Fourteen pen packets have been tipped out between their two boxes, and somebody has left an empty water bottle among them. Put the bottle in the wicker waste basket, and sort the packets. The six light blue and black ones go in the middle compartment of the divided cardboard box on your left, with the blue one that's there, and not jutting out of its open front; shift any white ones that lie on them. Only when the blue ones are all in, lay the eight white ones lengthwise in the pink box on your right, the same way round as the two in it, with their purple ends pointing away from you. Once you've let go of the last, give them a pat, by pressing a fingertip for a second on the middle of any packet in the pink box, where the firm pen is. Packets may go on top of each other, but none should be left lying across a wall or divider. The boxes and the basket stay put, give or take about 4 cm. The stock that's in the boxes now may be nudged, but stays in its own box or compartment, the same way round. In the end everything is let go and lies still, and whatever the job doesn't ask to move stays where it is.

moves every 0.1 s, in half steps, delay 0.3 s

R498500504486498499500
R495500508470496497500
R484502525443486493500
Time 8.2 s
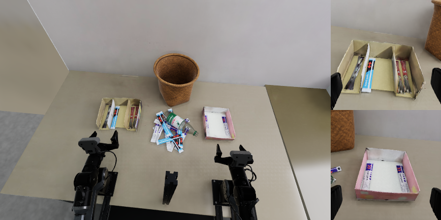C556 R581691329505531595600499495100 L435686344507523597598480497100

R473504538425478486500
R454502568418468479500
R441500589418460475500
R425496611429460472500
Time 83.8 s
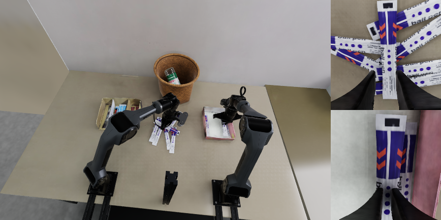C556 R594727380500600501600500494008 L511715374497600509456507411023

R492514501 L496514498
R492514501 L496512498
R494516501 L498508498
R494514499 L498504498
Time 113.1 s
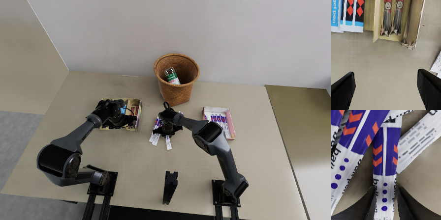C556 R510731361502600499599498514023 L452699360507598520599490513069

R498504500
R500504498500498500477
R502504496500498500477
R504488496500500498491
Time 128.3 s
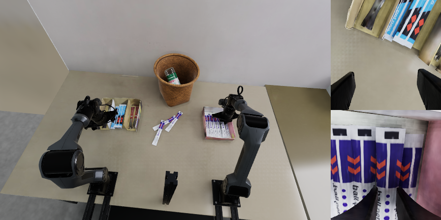C556 R594729383501600498600499496019 L428699362500598522588490547069

R500466500
R500438498
R478402496502502500500
R457378494506504498500
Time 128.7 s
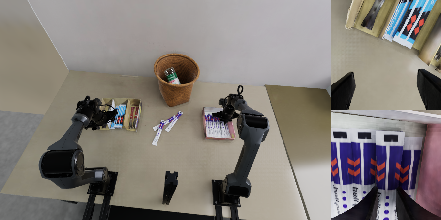C556 R594728383501600498600499496019 L428699362500598522588490547069

R404412486506510498500
R364456477506512498500
R337492470506514499500
R330506464506514499500
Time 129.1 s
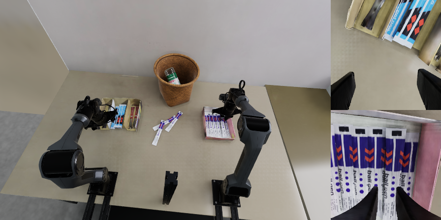C556 R588713383501600500600499494019 L428699362500598522588490547069

R333506470508516499504
R333504474510516501500
R333504476510518501500
R333506476510518501500
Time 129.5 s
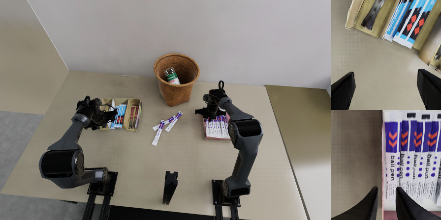C556 R559713377502600500599498488020 L428699362500598522588490547069

R334508480510520503500
R336510480510520503500
R340510477508522503505
R344510477506524503505
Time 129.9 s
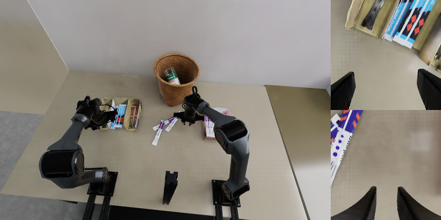C556 R530714372501600504598500480022 L428699362500598522588490547069

R376508480504522502500
R408508484502520500500
R455504494502512498500
R488502501502508498500
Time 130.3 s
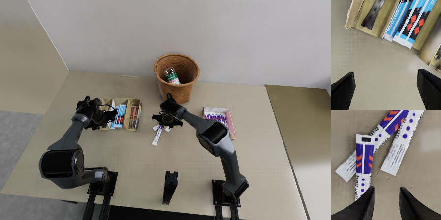C556 R502716368498600508595504469027 L428699362500598522588490547069

R504500504
R508498505
R508500505
R508500505
